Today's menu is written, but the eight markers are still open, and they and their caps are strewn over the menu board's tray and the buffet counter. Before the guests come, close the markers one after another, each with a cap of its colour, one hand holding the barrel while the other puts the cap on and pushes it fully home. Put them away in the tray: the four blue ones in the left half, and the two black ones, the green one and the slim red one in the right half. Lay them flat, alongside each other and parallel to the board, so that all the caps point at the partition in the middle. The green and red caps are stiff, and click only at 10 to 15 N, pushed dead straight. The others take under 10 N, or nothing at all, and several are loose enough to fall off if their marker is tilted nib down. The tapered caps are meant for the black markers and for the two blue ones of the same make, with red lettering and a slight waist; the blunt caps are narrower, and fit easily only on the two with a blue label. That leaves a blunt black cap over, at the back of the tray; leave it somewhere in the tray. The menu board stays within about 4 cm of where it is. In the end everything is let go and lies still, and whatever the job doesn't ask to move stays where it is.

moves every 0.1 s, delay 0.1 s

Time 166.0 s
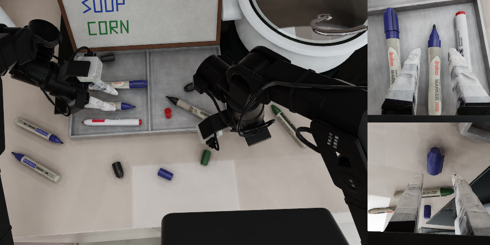C570 R537666307525596510468499595035 L461663322574567495493501400032

R502516499 L500517499
R502514499 L500514499
R502508499 L500508499
R502503499 L500504499
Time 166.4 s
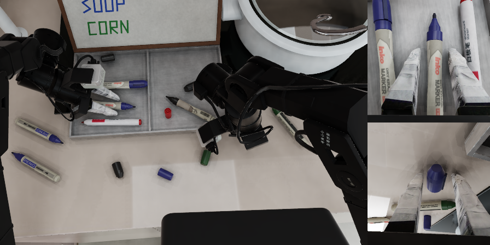C570 R537671307525596510467499595035 L461669322574567495493500400032

R501502499500499499465 L500501500500499500467
R501502499500499499465 L500500500500499500467
R501502500500500500479 L500500499500500500481
R500502500500500500483 L500500500500500500484
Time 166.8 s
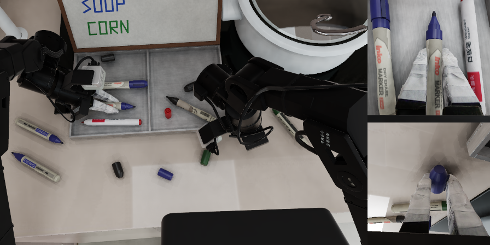C570 R538671307526596510467499594018 L461669321574567495493500400016

R500502500500500499483 L500500500500500500484
R501501500500500499483 L500500500500500500484
R500488500 L500493500
R500475500 L500486500
R494462497501496504490 L500476501
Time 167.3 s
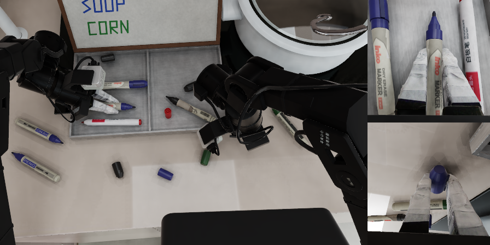C570 R539669307528596508467502594018 L461668321574567494493499400016

R488455495501492508490 L500469502
R482465489501487512490 L500471494503504499490
R478479487502485514490 L500475485505508498490
R479491483501484513490 L500484478505510498490
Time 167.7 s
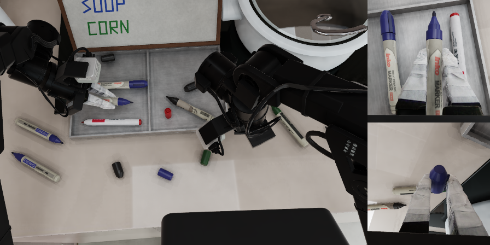C570 R534659305515598511455497589018 L461659320574567493489501401016

R480494482500483513490 L500491475504511498490
R480494482500484512490 L501494473504511498490
R480492483500484513490 L502494473504511498490
R479492483500484513490 L503493472504512498490
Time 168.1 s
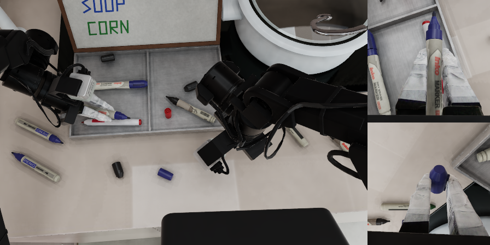C570 R525658298496599511437489576018 L461657310574566486474509404016

R480492484500484513490 L503491472504512498490
R479491484500484513490 L503492472503512498490
R479491484501484513490 L504491472504512498490
R479490483501484514490 L504492472504513498490
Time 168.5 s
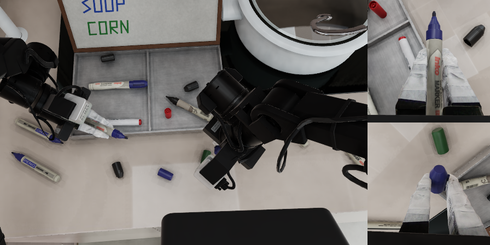C570 R517657292477597507423478560018 L462655300573565478460515410016

R479490483500484514490 L504492471504513498490
R480490484500484513490 L503494472504512498490
R479490484500484513490 L503495472504512498490
R479490484500484513490 L503496471504513498490
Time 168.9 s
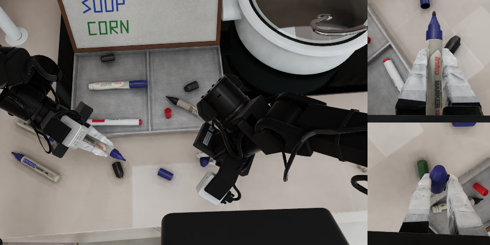C570 R509656286459591498417464542018 L462653290570565470446521419016

R479490484500484513490 L504497471504513497490
R479491484500484513490 L509498474502508498490
R479492484500484513490 L514498478501504500490
R479493484500484513490 L511497487
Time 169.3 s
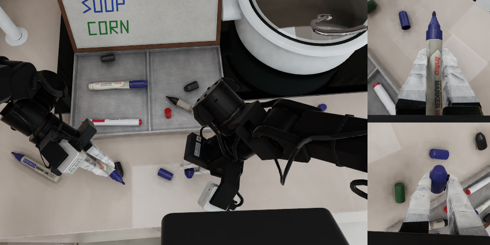C570 R501653280445582486417448523018 L464653281567564463436525427016

R480495483500483512490 L506497493502502499490
R480496483499484512490 L502498498
R479495483499484512490 L501499499
R478495485500484513490
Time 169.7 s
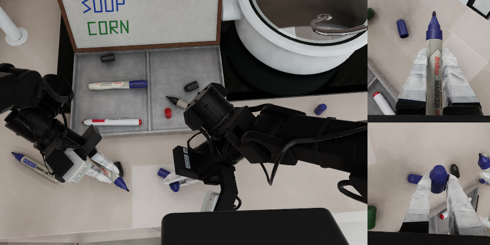C570 R493652273437572471424435505018 L466653278566565463435526428016

R478494484500484513490
R480496485500485512490
R482496487500487510490
R485496490500489508490
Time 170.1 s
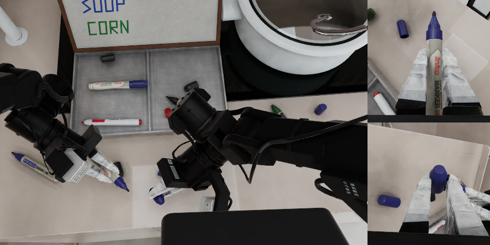C570 R485652266434560455438422489018 L466653278567565463435526429016

R487495496500493506490
R489495500500496504490
R490495501500497503490
R491495500500497502490
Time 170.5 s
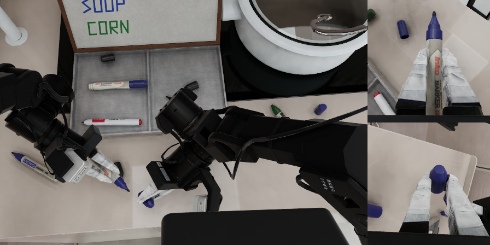C570 R481652266434556450443419485018 L466652278567565463435526429016

R491495500500497502490
R491494500500497503490
R493495500500497503490
R496495499
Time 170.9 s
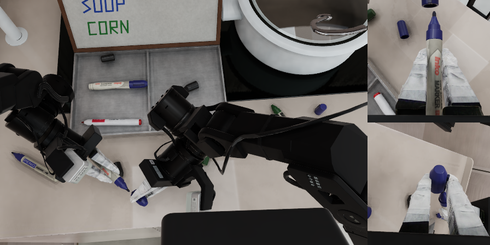C570 R478652266434554448446418483018 L466652278567565463435526429016

R498495499
R499494498
R499494498
R500495498
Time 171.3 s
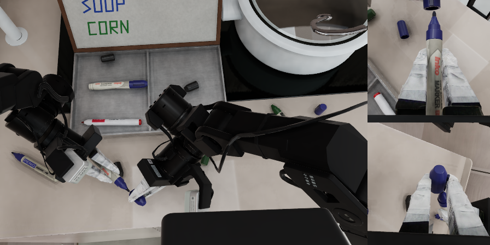C570 R478652266435554447446418483018 L466652278567565463435526429016

R500495498
R500495499
R500497499
R499497500
R500498500
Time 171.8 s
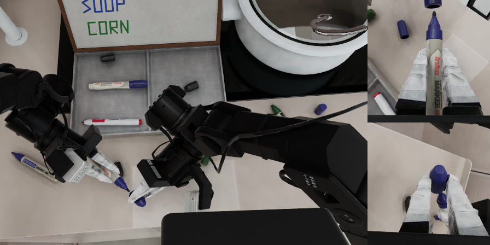C570 R478652266435554446446418483018 L466652278567565463435526429016

hold
hold
hold
hold
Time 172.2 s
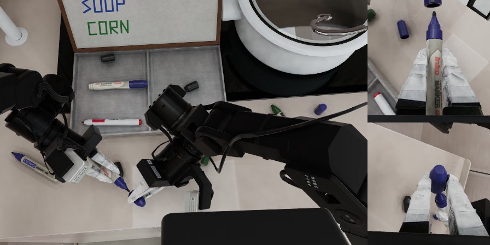C570 R478651266435554447447417483018 L466652278567565463435526429016

hold
R500499499
R501497498
R499498499
R497500502
R496503503
R496504504
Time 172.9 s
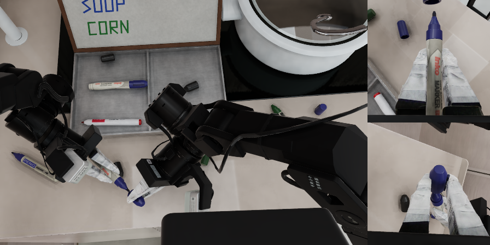C570 R477649266434553447447417482018 L466652278567565463435526429016

R496505504
R495503505
R495500505
R495498505
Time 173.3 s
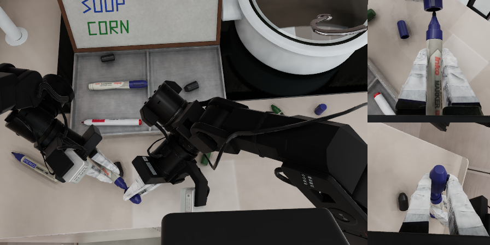C570 R475649267435553446447417482018 L466652278567565463435526429016

R494497506
R492496508
R492501509
R493506509503501503490
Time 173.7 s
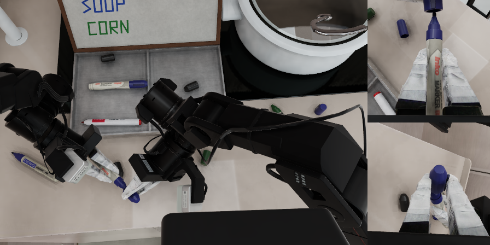C570 R475650267437554445444419484018 L466653279566566464435526429016

R495510508503501503490 L502499499
R498514506
R498514506502501502490 L501499499
R498514506 L502498498
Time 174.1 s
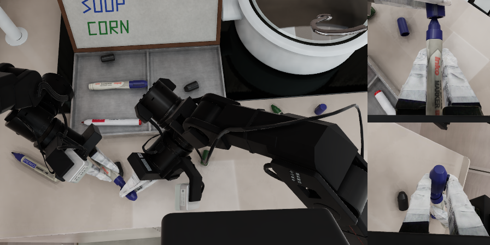C570 R474651268435553446447417483018 L466653279566566464434527429016

R497512508505501504490 L502497498
R496511509509501506490 L502497498
R495508510512502508490 L502497499
R495506510513502509490 L503497498
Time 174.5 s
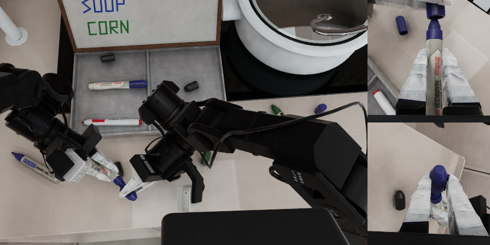C570 R473652269431550447454414478018 L466654279565567464434526429016

R494503510513502511490 L503496497
R493500510514502512490 L503497497
R493498510511503508490 L504496496498500498490
R494496510508504505490 L505495494497501498490
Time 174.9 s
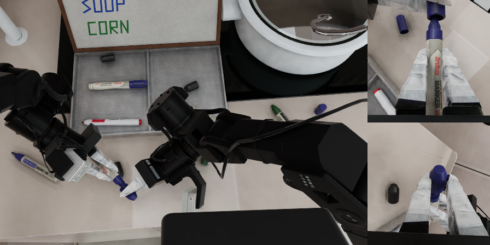C570 R473653269425547453465412468018 L465654279566567464435527429016

R493495512507504504490 L505495493496501498490
R492495515507504504490 L506496492496501498490
R491496517507504504490 L506496491496501498490
R491495519508504505490 L506496490496501498490
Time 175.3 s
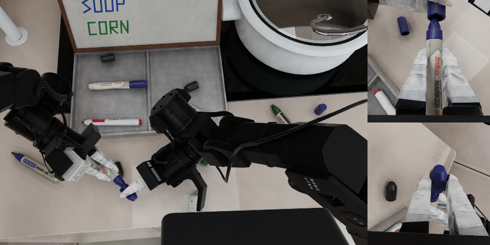C570 R473652269424547455466412466018 L466653279566566464435527429016

R491495519507504504490 L506496490496501498490
R491495519507505504490 L506496491496501498490
R491495519507505504490 L506496491496501498490
R491495519508504505490 L506496491496501498490
R491495519508504505490 L506496491496501498490
R491495519507505504490 L506496491496501498490
R491495519507505504490 L506496491496501498490
R491495519508504505490 L506496491496501498490
R491495519508504505490 L506496491496501498490
R491495519507505504490 L506496491496501498490
R491495519507505504490 L506496491496501498490
R491495519508504505490 L506496491496501498490
R491495519508504505490 L506496491496502498490
R500500500500500500490 L500500500500500500490
hold
R499500502
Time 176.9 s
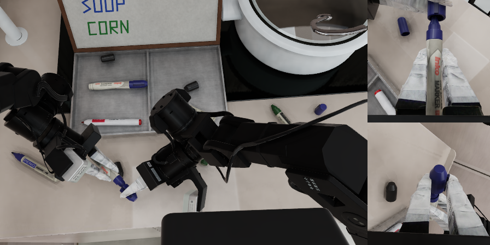C570 R473652268424547454466412466018 L466653279567565464435527429016

R498501503
R498501503
R498501504503502502490 L501501499
R498502504505503503490 L501501498500502500490
R502502500504502502490 L501500498
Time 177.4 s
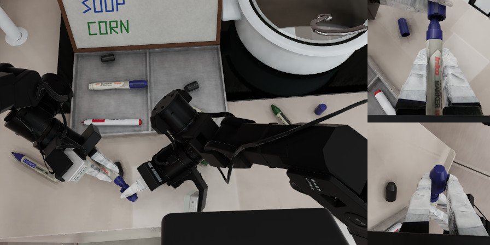C570 R473652268424547455466412466018 L466653279567565464435527429016

R507501496503502500490 L501499498
R510501494
R510500492 L499501500
R509501491 L497503502
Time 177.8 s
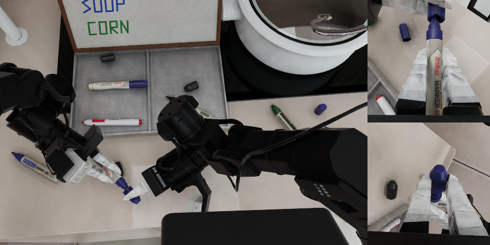C570 R475652267422547459467413462018 L467652278567564462435527429016

R508502492 L497503502
R507501494 L497503502
R504500495494499495490 L498502501
R502498497490499491490
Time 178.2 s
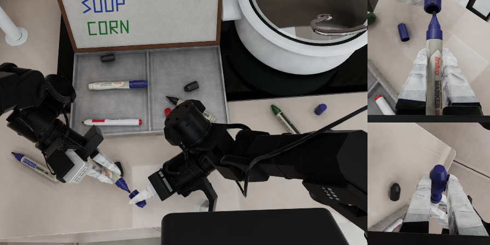C570 R478652266423548459466413463018 L467652278567564462434527430016

R500496499489500490490
R500498499489500489490
R501499499489500489490
R500498499488500489490
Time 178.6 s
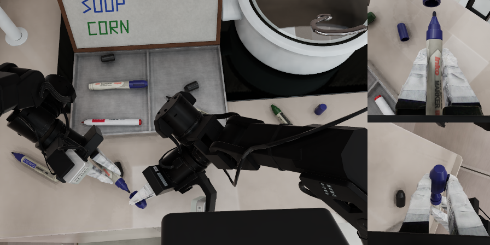C570 R478650265430552452454415474018 L467652278566564462434526430016

R500499499492500493490
R500501500497500497490
R501502499
R501502499
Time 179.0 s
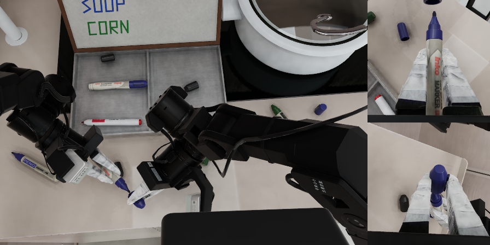C570 R478649265433554448448417480018 L467652278566564462434526430016

R501502499
R501503499
R501503499
R501502499
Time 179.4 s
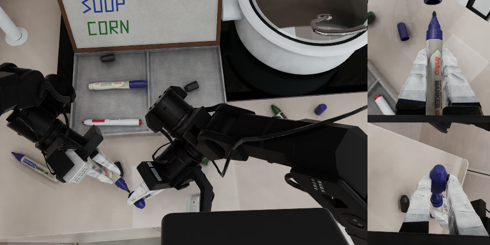C570 R478650265434554448448417481018 L467652278566564462434526430016

hold
hold
R499501501498499499490
R499502502496499497490
R496502504498499498490
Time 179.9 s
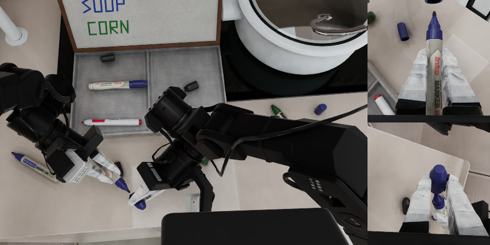C570 R478651265436554446445418483018 L467652278566564462434526430016

R496501505
R495499506
R495499506
R494497506
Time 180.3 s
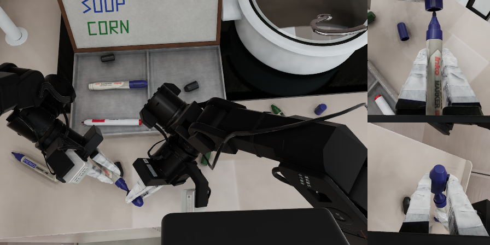C570 R476651266437554445445418483018 L467652278566564462434526430016

R494495505
R494494506
R494495506
R495501507
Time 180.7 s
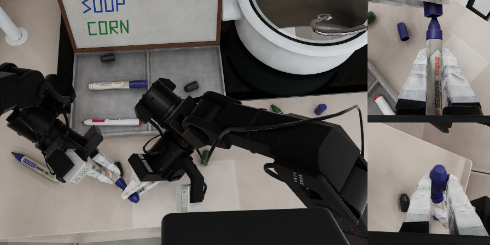C570 R475650267437555445444419484018 L467652278566564462434526430016

R496505507
R498510506
R499514505
R500514505 L501498499
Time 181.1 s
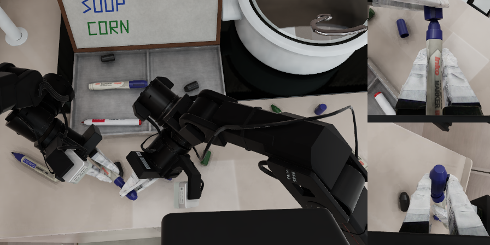C570 R474651269437554444445418483018 L466653279566566463434527430016

R500513504501501501490 L501499499
R500511504504501503490 L502498499
R500510505508501505490 L502498499
R499506506511501507490 L502497499
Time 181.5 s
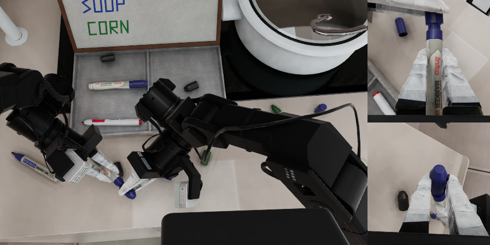C570 R473653269433551446451415481018 L466654279565566463434526430016

R498504507512501508490 L502497499
R497501506513501509490 L502498499
R497499504513502510490
R498498502509502506490 L501500498
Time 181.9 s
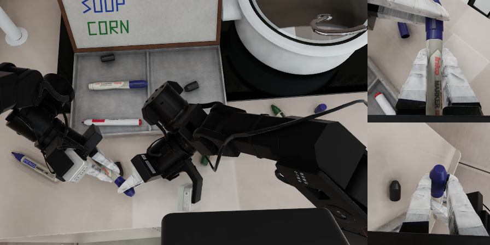C570 R472653271427549453462413469018 L466653279566565463434527429016

R499497503505502503490 L501499497499500500490
R498497505504502502490 L501499496
R497497508505502502490 L502500496498500500490
R496497511505503502490 L502500495
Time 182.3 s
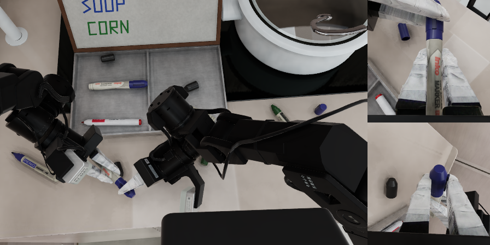C570 R472652270424548456465413466018 L467652278567565463434527429016

R496497513505503502490 L502499495497501500490
R496497513505503502490 L502499495497501500490
R496497513505503502490 L502500495497501500490
R496498512505503502490 L502500495
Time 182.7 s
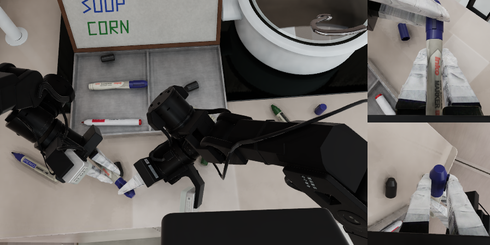C570 R472652270424548456465413466018 L467652278567565463435527429016

R496498512505503502490 L502500495
R496497513505503502490 L502500495
R496497513505503502490 L502500495
R496498513505503502490 L502500495
R496498512505503502490 L502500495
R496498512505503502490 L502500495
R496498513505503502490 L502500495
R496498513505503502490 L502500495
R496498512505503502490 L502500495
R496498513505503502490 L502500495
R498500507503502501490 L501502499499500500490
R500502501500501499490 L499503502501500501490
R499501501501501500514 L499503502
R499501502501501500513 L499503501
R499501502501500500510 L499503501
L497504503
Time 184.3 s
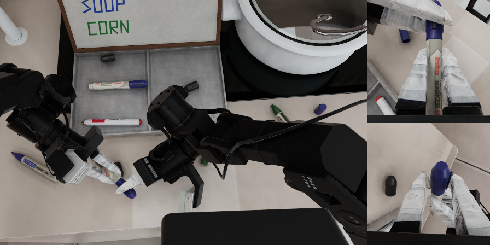C570 R472652271424548457465413465029 L467651277567564462434527429016

L497504503
L497505503
R509493506 L497504504
R519487510 L496503504
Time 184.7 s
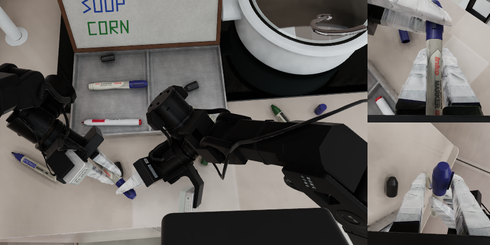C570 R472652271425549456464413465030 L467652277567564462434527429016

R528485515498505498500 L494502514499495501490
R533484515497509497500 L492502525498491502490
R526489508497506497500 L492503523499492502490
R524496505495509495500 L494504527498488503490
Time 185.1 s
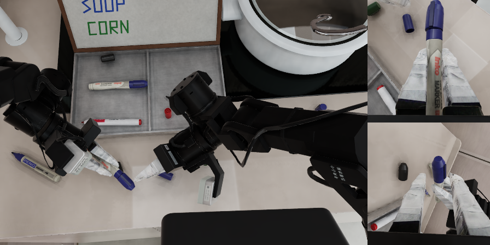C570 R483647277423550460460414470030 L465652284568565466439525425016

R526500504492513493500 L496504534496483504490
R530503503491515492500 L496506542497482503490
R528500504492516494500 L495508542496482503490
R517500501496509497500 L496508527498488502490
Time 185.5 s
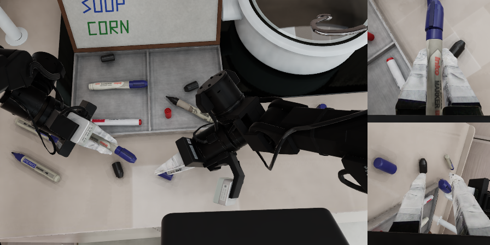C570 R491648278422553468448416488030 L464653294571566476455517412016

R518501501496509497500 L496509527498489502490
R522502503493513495500 L496509533496485502490
R518501502495510496500 L496507527498489501490
R518499502496510497500 L495508527498489501490
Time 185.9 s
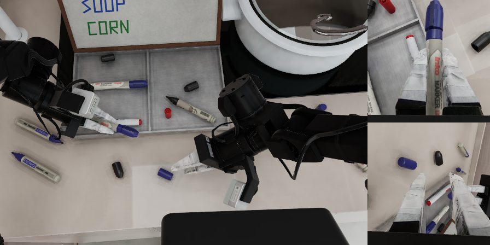C570 R499650280421556475442419503030 L463655305573567486471511405016

R522501503493514496500 L495508534495484502490
R518500502495510498500 L496506527498489501490
R518500502495510498500 L496506527498489501490
R523502503493514497500 L496505533495484501490
